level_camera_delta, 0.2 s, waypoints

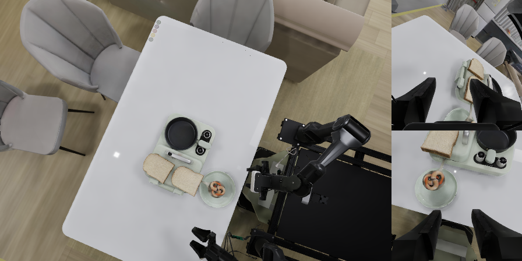R 229 944 -92, -56 83 5, 11 1 99, 47. L -6 903 -320, -79 47 39, 12 -50 86, 56. Camera 1137, 0 99 12, 100 0 0

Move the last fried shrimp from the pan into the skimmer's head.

R500505498501499499499 L500500500500500500501
